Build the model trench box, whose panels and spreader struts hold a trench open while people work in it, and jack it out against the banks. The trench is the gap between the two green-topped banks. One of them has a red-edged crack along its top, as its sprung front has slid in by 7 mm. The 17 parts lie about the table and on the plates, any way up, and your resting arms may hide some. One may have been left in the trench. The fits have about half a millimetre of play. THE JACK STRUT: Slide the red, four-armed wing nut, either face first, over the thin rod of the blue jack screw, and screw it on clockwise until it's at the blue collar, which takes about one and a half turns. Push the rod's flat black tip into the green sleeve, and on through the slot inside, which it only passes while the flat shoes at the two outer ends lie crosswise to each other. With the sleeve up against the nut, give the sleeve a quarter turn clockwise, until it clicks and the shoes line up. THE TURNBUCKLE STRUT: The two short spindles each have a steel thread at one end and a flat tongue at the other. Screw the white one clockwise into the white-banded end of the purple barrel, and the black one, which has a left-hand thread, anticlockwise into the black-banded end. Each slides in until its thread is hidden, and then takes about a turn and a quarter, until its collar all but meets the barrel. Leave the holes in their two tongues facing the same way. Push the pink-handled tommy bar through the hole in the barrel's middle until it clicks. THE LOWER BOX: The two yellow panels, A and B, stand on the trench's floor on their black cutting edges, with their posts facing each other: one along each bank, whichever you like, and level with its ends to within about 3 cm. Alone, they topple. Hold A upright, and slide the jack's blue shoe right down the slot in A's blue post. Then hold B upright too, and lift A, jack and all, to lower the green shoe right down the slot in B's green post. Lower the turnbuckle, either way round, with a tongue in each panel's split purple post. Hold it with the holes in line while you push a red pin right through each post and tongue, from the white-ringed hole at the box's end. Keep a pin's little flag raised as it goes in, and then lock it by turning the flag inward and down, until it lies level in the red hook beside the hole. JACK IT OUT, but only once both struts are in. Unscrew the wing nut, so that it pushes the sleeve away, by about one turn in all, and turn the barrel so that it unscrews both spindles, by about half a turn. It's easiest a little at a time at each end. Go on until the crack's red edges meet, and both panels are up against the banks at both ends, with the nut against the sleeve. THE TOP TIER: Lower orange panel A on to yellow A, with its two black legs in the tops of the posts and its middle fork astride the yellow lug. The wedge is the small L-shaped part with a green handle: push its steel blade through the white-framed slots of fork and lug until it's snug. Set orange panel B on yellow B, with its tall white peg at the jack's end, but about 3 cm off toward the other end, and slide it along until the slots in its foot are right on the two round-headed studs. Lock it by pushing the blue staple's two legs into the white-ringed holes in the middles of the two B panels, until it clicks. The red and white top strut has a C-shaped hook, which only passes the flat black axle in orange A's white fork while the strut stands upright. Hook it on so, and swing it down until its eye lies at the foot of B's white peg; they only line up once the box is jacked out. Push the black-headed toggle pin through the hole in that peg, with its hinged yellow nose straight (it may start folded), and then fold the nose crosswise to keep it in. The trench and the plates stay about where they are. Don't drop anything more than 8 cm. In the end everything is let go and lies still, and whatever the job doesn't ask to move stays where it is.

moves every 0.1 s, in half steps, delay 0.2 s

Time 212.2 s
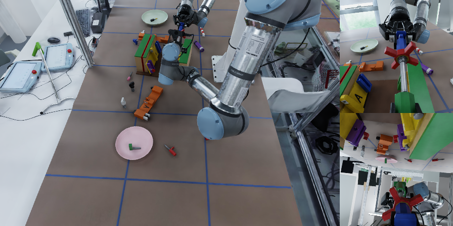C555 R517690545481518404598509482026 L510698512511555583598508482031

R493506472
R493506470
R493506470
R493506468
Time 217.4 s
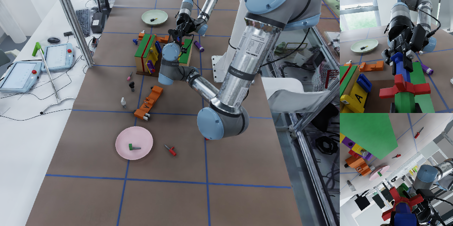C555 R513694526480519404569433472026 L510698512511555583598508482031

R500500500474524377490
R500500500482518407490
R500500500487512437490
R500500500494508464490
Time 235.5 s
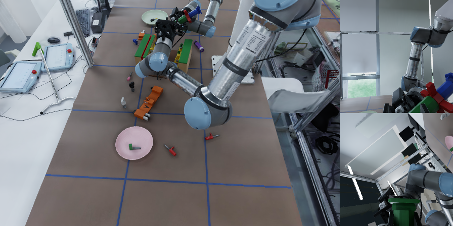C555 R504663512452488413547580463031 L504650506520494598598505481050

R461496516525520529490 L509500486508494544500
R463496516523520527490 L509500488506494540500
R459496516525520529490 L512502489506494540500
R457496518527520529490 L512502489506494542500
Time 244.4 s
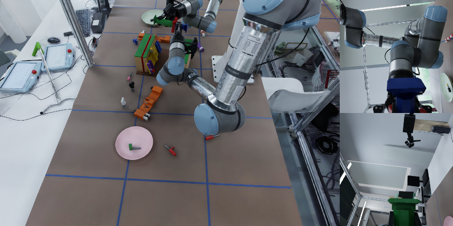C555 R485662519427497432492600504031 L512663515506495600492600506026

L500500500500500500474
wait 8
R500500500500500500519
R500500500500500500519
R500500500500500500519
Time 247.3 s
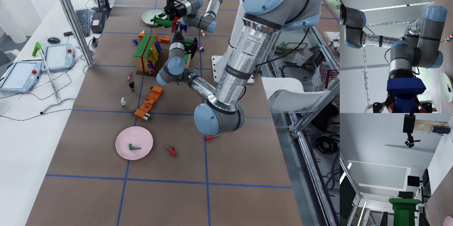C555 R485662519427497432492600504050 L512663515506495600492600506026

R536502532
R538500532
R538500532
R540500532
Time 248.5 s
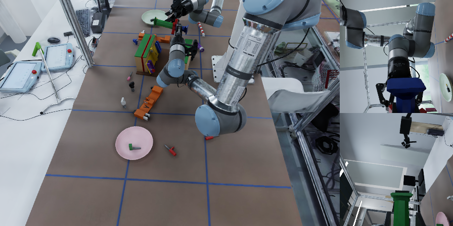C555 R495663529427502432494599509041 L513665512506494600492600506026

R502510510514500491500 L496516452
R500510510516500491500 L494516450
R500508510516500491500 L494516450
R500508510516500491500 L494516450
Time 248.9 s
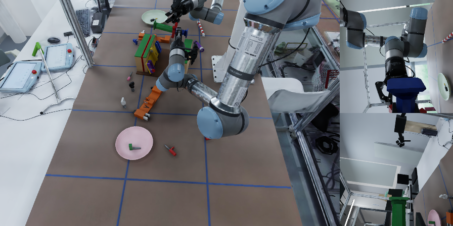C555 R495664530428508432497599514041 L512666507506494600492600506026

R500508510516498491500 L494516450
R500508508514498493500 L496514456
R498508508514498493500 L496514456
R498508508514498493500 L496514454
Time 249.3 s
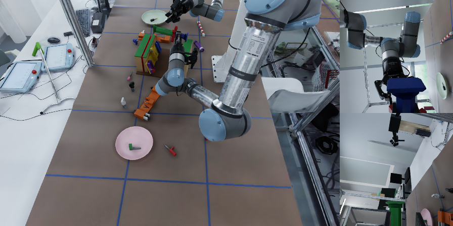C555 R495665531428515432501598520041 L512668501506494600492600506026

R496510508514500491500 L496514454
R496510508514500491500 L496516452
R496510508514500491500 L494516452
R496510508514498491500 L494516450
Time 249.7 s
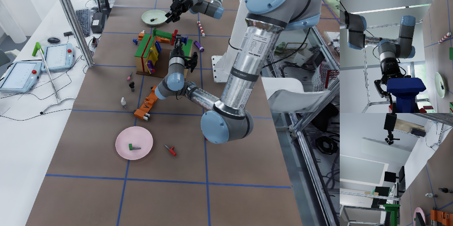C555 R495666532429522433504596527041 L512670495506494600492600506026

R496510508514498491500 L494516450
R496508508514498491500 L496514454
R496508508514498491500 L496514456
R496508508514498491500 L496516456
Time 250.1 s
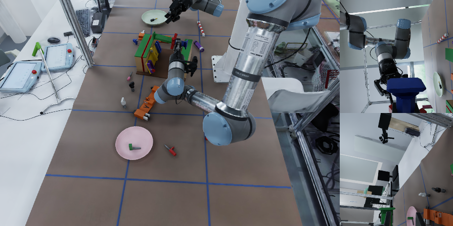C555 R495668533430528434507594532041 L511672490506494600492600506026

R494510508514498491500 L496516454
R494510508514498491500 L496518452
R494510508514498491500 L496518452
R494510506514498491500 L496518452
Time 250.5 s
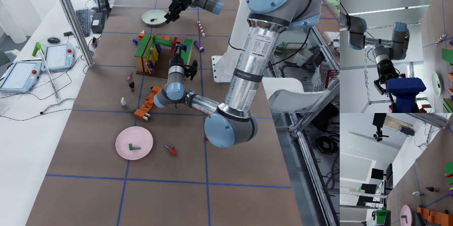C555 R494669533432534435511592538041 L511674485506494600492600506026

R492508506514498491500 L494518452
R494508504514498493500 L494516456
R492508504514498493500 L494518456
R492508504514498493500 L496518456
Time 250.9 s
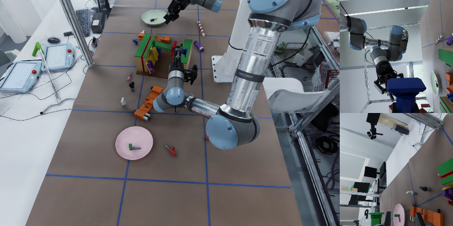C555 R493670534434541437513589543041 L511676479506494600492600506026

R492508504514498491500 L496520454
R492508504514498491500 L496520454
R492510504514498491500 L496522454
R492510506514496491500 L496522454
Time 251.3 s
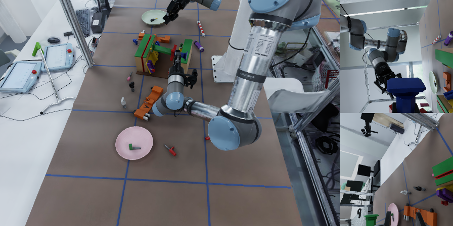C555 R493672535436546439516586548041 L511678474506494600492600506026

R490510506514496491500 L496522454
R492508504514496491500 L496520458
R490508504514498491500 L496522458
R490508504514498491500 L496524458
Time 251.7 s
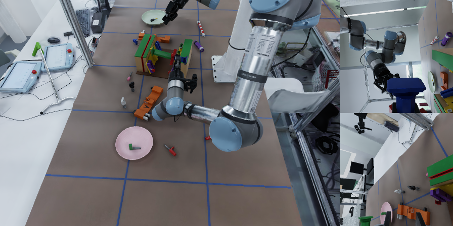C555 R492673536438552441518582554041 L510681469506494600492600506026

R490510504514498491500 L496526458
R490510504514496491500 L496526458
R490512504514496491500 L496528456
R490512504514496491500 L496528456
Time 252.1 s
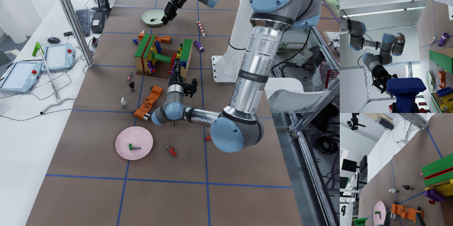C555 R490675537441558444521578559041 L510684464506494600492600506026

R488514505514496491500 L496528456
R490514504512496491500 L496526460
R488516505514496491500 L496528464
R486518505516496489500 L496530466
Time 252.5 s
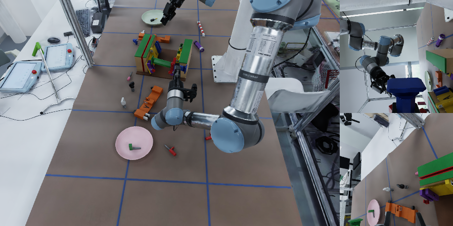C555 R489676537444563446523574563041 L510687459506494600492600506026

R482522505519496487500 L494534466
R482524505521494487500 L494536466
R480524507521494487500 L495536468
R480528507523494485500 L497526476
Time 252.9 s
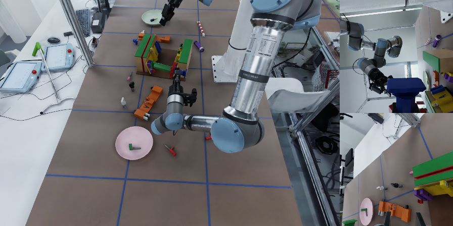C555 R488678538448569450525569568041 L510691455506495600492600506026

R478532507525492483500 L497518484
R476536507525492481500 L500510492
R476536507523492481500 L500504496
R476538507523492481500
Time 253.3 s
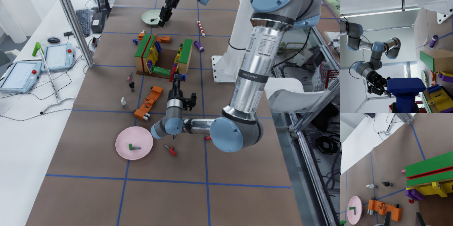C555 R486681539452575454526562574041 L509694452506495600492600506026

R478538507523492481500
R478540507523492481500
R478542507525492481500
R482532505519494485500
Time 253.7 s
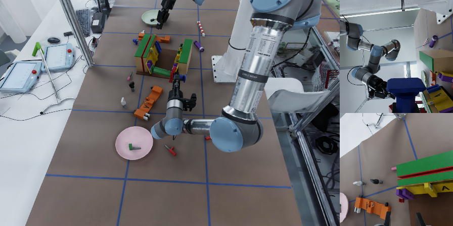C555 R483686539460583461528552581041 L509694451506495600492600506026

R484532505517494487500
R484534505517494487500
R484538505519492485500
R482542505519492483500
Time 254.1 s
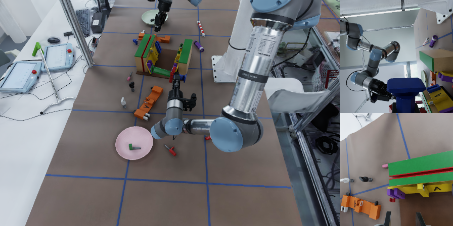C555 R481691540468589469529541587041 L509694451506495600492600506026

R484538503517492485500
R484538503517492485500
R486540503517492485500
R486542505517492485500
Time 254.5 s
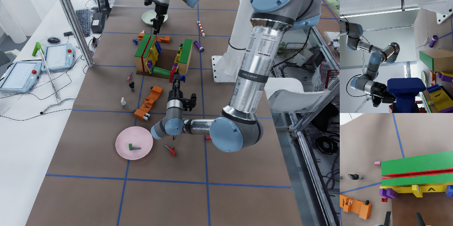C555 R479695541474593474529533590041 L509694451506495600492600506026

R486544505517492483500
R486546505517492483500
R488536503513494487500
R490536502513494487500
